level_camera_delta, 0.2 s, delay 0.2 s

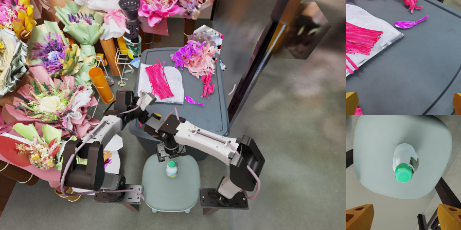R 1 777 292, 2 100 -1, 97 -1 26, 61. L -94 761 516, 62 59 52, 65 -1 -76, 93. Camera 916, 1 84 54, 100 -1 0

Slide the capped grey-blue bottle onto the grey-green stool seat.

done
